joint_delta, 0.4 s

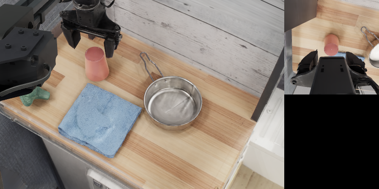R joints 24 24 3 1 65 9, 333 146 84, -1 -1 -100, 24 -97 1, 56. Camera 17 -162 623, 44 29 -85, 55 -83 0

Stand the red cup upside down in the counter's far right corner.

R500515524501453499500
